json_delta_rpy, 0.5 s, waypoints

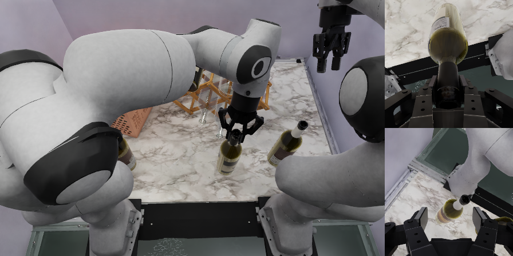R 327 -366 418, -65 -5 -76, -40 87 29, 60. L 179 -103 278, -43 12 -90, -29 -96 1, 27. Camera -165 40 935, 50 -2 -87, -2 -100 1

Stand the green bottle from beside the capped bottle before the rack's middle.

{"right": {"position": {"x": 0.0, "y": -0.1, "z": 0.0}, "grip": 0.71}, "left": {"position": {"x": -0.9, "y": -1.6, "z": -10.1}, "rotation": {"roll": 0.9, "pitch": 0.8, "yaw": 2.0}, "grip": 0.00}}
